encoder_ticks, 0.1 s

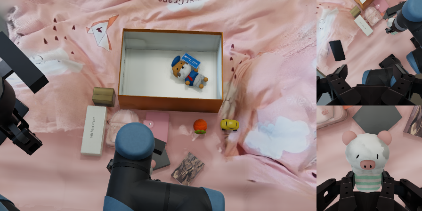R joints -184 -113 150 -118 -87 15, 211 -17 72, -17 6 -98, -33 -94 0, 43. L joints -213 -125 97 -62 -89 8, 242 157 462, 0 0 -100, -65 -76 0, 85. Camera 83 -93 1071, 33 3 -94, 8 -100 0
-45,764,3760,709,1053,2221,43,-376,621,3156,1343,1030,2138,85

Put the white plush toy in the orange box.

-48,867,3570,792,1042,2163,2,-376,621,3156,1343,1030,2138,85
